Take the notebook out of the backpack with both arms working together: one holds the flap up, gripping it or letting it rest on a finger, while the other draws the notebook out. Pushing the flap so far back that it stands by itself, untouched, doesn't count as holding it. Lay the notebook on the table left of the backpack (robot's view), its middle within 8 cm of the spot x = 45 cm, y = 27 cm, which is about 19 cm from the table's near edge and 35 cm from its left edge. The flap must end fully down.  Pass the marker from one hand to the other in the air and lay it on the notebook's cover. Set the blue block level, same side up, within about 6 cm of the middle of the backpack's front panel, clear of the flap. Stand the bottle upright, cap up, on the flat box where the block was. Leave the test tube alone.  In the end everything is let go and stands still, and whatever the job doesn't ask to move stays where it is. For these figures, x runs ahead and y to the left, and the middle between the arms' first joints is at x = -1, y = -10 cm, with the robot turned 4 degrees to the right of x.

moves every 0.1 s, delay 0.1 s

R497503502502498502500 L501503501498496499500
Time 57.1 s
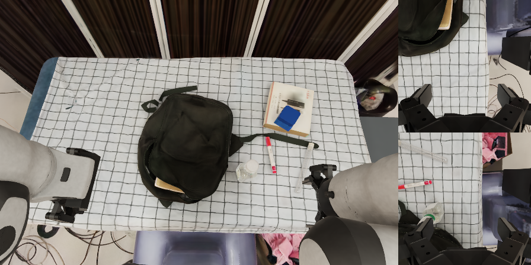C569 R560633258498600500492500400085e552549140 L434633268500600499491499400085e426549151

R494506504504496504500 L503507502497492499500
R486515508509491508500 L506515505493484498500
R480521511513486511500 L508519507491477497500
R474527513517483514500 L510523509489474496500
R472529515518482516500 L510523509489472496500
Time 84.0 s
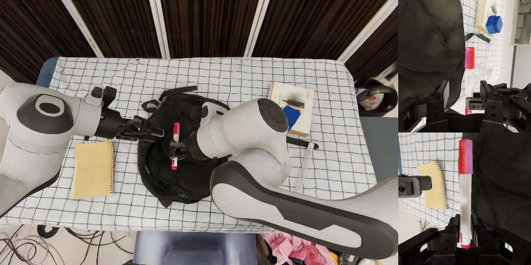C569 R481656294439579501579561498014e598568217 L470649307578563499563422499041e428544207

R497499500
hold
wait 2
L506505499
L512510498
L519516498
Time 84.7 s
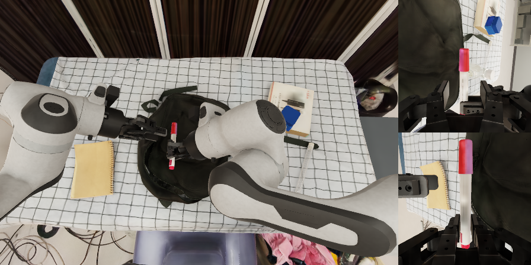C569 R480656294438579501579562499014e598569218 L472649307578563499563422499041e429544207

L520518499
L515514500
L510510501
L504504501501500500460
L502502501501500500460
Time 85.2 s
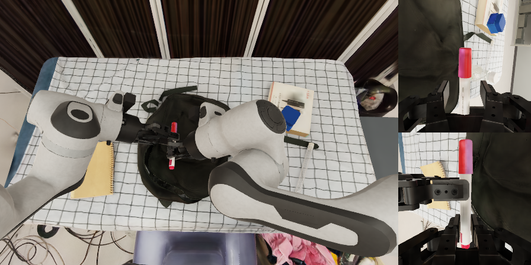C569 R480656294438579501579562499014e598569218 L480656306578563499563422499040e430545210

L501501501500500500461
L501501500500500500471
L500501500500500500481
L500501500500500500486
L500501500500500500486
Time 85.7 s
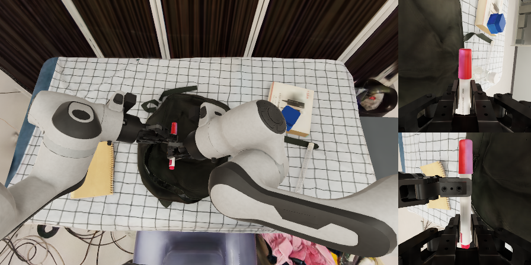C569 R480656294438579501579562499014e598569218 L480656306578563500563422499014e430545210

R500500500500500500531 L500501500500500500486
R500499500500500500531
R504494500500500500530
R509489500500500500522
R525480502500501499514
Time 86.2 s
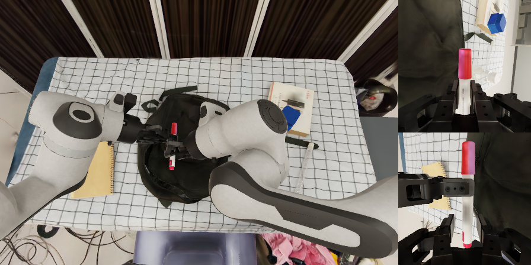C569 R481654294438579501579562499035e599568216 L480656306578563499563422499014e430545211

R536475504500502497506
R551491512501507492500 L494501500500500501490
R556510519503512487500 L488503499500499503490
R556523524505514484540 L472508496500499509490
R553520524505513484540 L461511493499498513490
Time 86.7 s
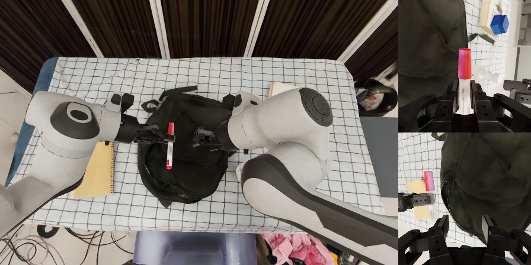C569 R505651301450586511585551490046e601563204 L476658306575566500566425499014e430545210

R557520525504513485537 L448514492499497517490
R559520526504514485528 L441517492499497519490
R558520525505514485520 L438519491498497520490
R556519526505513485512 L439518491498497519490
R556519526504513485500 L438518492499497520490
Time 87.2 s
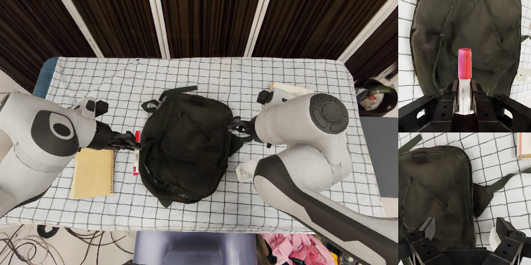C569 R536661313480594527591528471083e586552200 L447666303550586503586450504014e428543205

R557519527504513485500 L438519491499497520490
R557518527505513485500 L438518491499497520490
R556518527505513485500 L438518491499497520490
R551516524505512487500 L439521492499497521490
R543514522504510489500 L441524493498496521490
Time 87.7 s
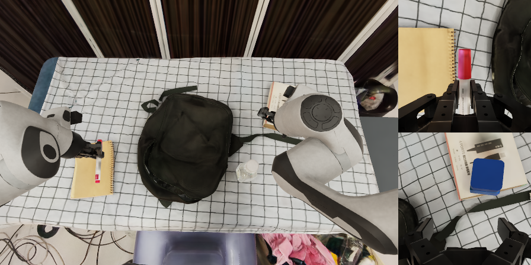C569 R566671326512593535587507451085e576551209 L414676299516599504598484510014e425544206

R528508515503507493500 L461534496499498513490
R518503510502504495500 L481543498499499505490
R507499505501502497500 L497536500
R503499503 L499522501
R500499502 L499504502
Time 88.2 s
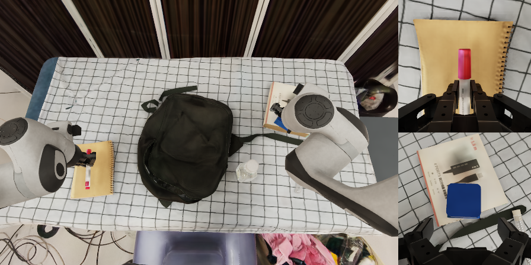C569 R577675331524590536582501443085e578555215 L400693297500600503599499513014e421548218

R501498501
R501498501
R501498502e504501499
R501498501e504501499
hold
hold
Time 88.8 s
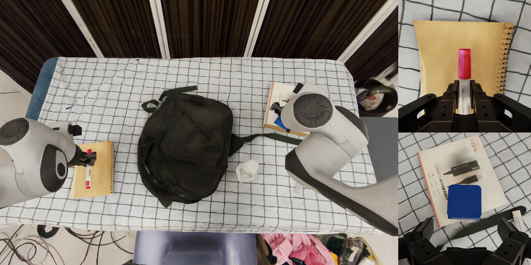C569 R577674331525590536582500443085e578555215 L400694298500600503599499513014e421549219

hold
hold
hold
hold
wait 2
R502507504 L500508500
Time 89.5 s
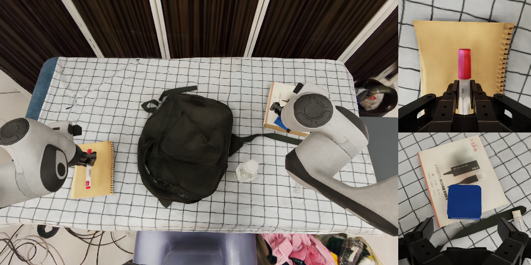C569 R577674331525590536582500443085e579556216 L400694298500600503599500513014e420549219

R504513507500501500500 L500516500
R509526515500503500500 L500519501501501500490
R511534519500503500500 L500516502
R510534519 L500509501
R509529515 L500508500
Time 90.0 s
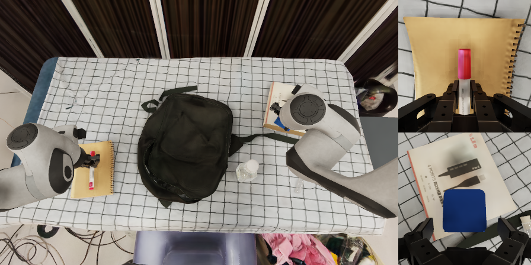C569 R580684335525590535580501441085e584562222 L400701298500600503599500512014e419552224

R507516510 L501504500
R503511507e509512507
R501505503501500500460e507507502 L501501500500500500521
R502501501500501499460 L501501500500500500521
R501499500500500499460 L501501500500500500521
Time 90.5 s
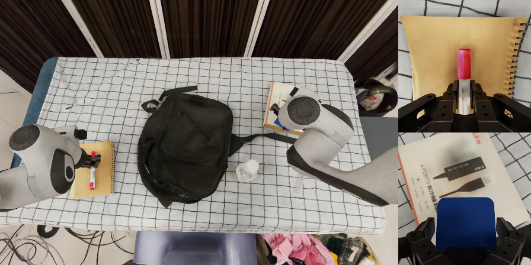C569 R583694340525590535580501440077e589571228 L400702298500600503599500512018e419552226

R499499501500500500460 L500500501500500500513
R500499500500500500460
R501499500500500500460
R499499500500500500460
R499499500500500500460
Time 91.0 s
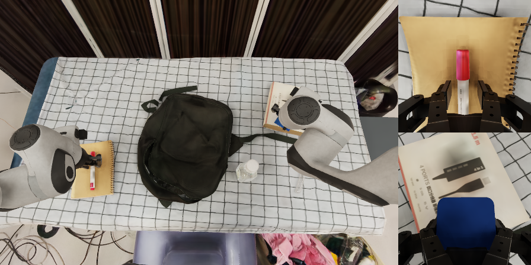C569 R583694340526590535580501440059e589571228 L400703298500600503599500512035e419553226

R500492500 L500491499
R500485500 L500483500
R497464499 L500460497500500500540
R495451497 L499445493500500500540
R470459494499498500490 L496438484500500500540
